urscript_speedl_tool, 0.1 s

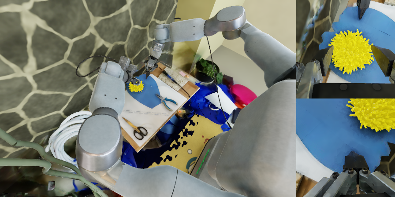R -12 750 612, -32 84 -43, -94 -23 24, 0. L -80 687 536, 25 83 50, 90 0 -44, 64. Camera 763, 0 86 51, 100 0 0

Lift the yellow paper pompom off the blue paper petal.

speedl(in_tool([0.000, 0.000, 0.000, 0.00, 0.00, 0.00]), a=5) # right
rq_move(255) # right
speedl(in_tool([-0.019, 0.006, 0.041, 0.00, 0.00, 0.00]), a=5) # left
rq_move(60) # left
